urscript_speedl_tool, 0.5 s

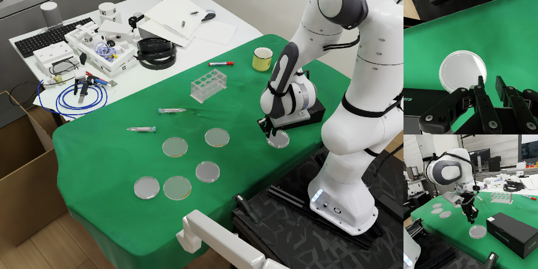R 286 996 924, 0 100 -1, -94 0 -33, 25. Camera 1053, 1 74 68, 100 -1 0

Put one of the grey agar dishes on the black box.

speedl(in_tool([0.000, 0.000, 0.000, 0.00, 0.00, 0.00]), a=5)
rq_move(185)
